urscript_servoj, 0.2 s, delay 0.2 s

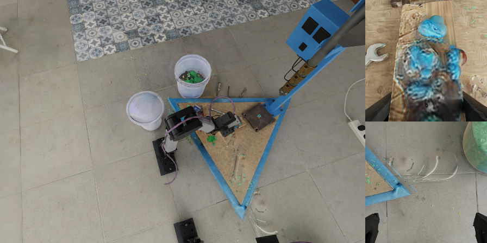R joints -13 74 91 -79 -6 -10, 277 -276 307, 49 -1 -87, -2 -100 0, 90. L joints 7 101 43 8 1 0, 405 276 30, 64 6 -77, 12 -99 2, 53. Camera 27 7 1054, 11 35 -93, 96 -30 0
servoj([-0.2265, 1.2991, 1.5970, -1.3719, -0.1019, -0.1783]) # right
rq_move(0) # right
servoj([0.1152, 1.7694, 0.7548, 0.1390, 0.0136, -0.0086]) # left
rq_move(103) # left

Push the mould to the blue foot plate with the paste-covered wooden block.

servoj([0.1097, 1.8097, 0.6123, 0.4413, 0.0040, -0.0017]) # left
rq_move(33) # left
